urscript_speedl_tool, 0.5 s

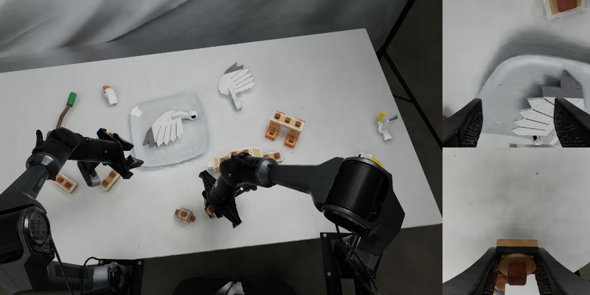R -67 800 165, -32 92 -21, 55 0 -83, 31. L -290 753 308, 41 88 25, -58 4 82, 56. Camera 840, -5 92 40, 100 6 0

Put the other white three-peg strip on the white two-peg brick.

speedl(in_tool([0.007, 0.001, 0.014, 0.00, 0.00, 0.00]), a=5) # right
rq_move(255) # right
speedl(in_tool([0.106, 0.018, -0.041, -0.13, -0.01, -0.24]), a=5) # left
rq_move(112) # left
